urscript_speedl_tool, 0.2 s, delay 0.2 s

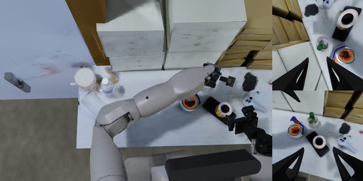R 470 1088 189, -18 70 69, 97 1 24, 82. L 358 1054 371, 33 91 25, -31 35 -88, 53. Camera 1253, 0 96 27, 100 0 0

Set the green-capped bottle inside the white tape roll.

speedl(in_tool([0.000, 0.000, 0.000, 0.00, 0.00, 0.00]), a=5) # right
rq_move(20) # right
speedl(in_tool([0.000, -0.004, -0.010, 0.00, 0.00, 0.00]), a=5) # left
rq_move(103) # left
